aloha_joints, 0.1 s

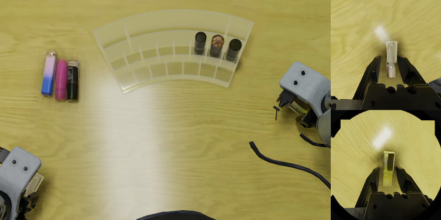R joints -37 -53 20 1 -7 64 70, 268 -256 18, 14 14 -98, 68 -73 0, 36. L joints -1 79 -2 -27 -52 62 -19, 192 243 15, 24 -19 -95, -61 -79 0, 35. Camera 107 14 954, 20 -3 -98, -12 -99 0
[-0.024, 1.381, -0.035, -0.473, -0.916, 1.087, -0.331, 0.43, -0.651, -0.930, 0.357, 0.020, -0.119, 1.110, 1.213, 0.44]

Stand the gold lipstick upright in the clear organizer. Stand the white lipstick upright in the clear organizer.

[-0.412, 1.345, -0.253, -0.444, -0.990, 1.425, -0.281, 0.44, -0.837, -0.924, 0.560, 0.096, -0.172, 1.235, 1.303, 0.44]
